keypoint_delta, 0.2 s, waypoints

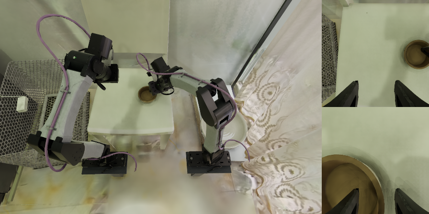R -23 815 520, -36 90 26, 86 21 47, 37. L -200 604 450, -1 88 48, 100 0 2, 38. Camera 1232, 1 89 46, 100 -2 0

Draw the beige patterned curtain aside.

R509453500497498500505500504 L500500500504500500495500500
